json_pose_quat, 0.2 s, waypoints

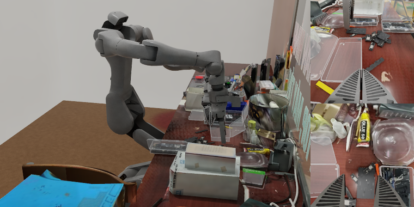R 350 -174 64, 17 3 -99, 17 -99 0, 81. L 241 34 30, 17 -68 -71, -97 -24 0, 2. Base. Camera 592 -1737 796, -33 88 -34, 94 35 0
{"right": {"position": [0.350, -0.174, 0.064], "rotation": [0.006, -0.993, -0.084, -0.084], "gripper": 0.081}, "left": {"position": [0.241, 0.034, 0.030], "rotation": [0.235, 0.729, -0.568, 0.301], "gripper": 0.002}, "base": [0.000, 0.000, 0.000]}

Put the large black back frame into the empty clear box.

{"right": {"position": [0.348, -0.184, 0.060], "rotation": [0.011, -0.992, -0.072, -0.106], "gripper": 0.082}, "left": {"gripper": 0.000}}
